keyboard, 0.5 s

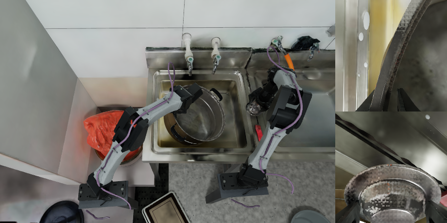R 438 926 507, -12 99 -9, 58 0 -81, 58. L 8 904 494, -25 88 39, 97 26 4, 15. Camera 1137, -1 89 46, 100 1 0

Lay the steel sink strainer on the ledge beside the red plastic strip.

R> d9 f39 s2 x41 L> d34 f63 w2 k1 e2 l12 x15
